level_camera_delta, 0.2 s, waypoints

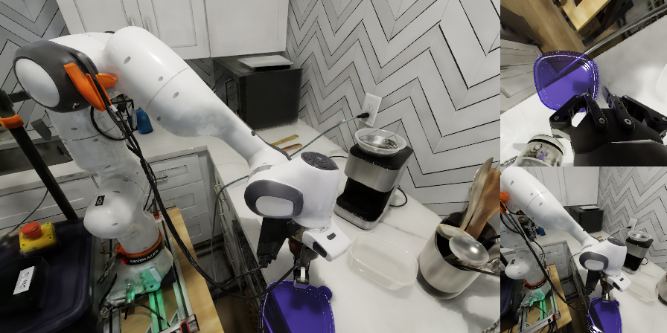R 111 567 302, -5 99 -11, 19 12 97, 33. Camera 593, -1 58 82, 100 2 0

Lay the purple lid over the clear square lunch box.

R502516500499502497501
